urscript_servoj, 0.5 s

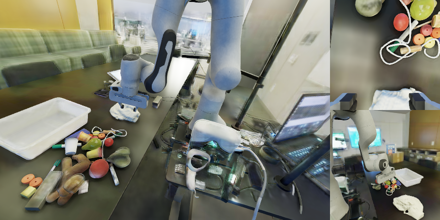R joints 6 15 0 -151 -37 170 -12, 414 81 173, 10 -9 -99, 98 18 8, 58. Camera 99 640 587, 16 -83 -54, -95 -28 14
servoj([0.1107, 0.2692, 0.0086, -2.6424, -0.6487, 2.9685, -0.2035])
rq_move(64)

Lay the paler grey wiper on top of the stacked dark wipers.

servoj([0.2168, 0.4378, 0.1071, -2.4463, -0.5466, 2.8949, -0.0893])
rq_move(58)
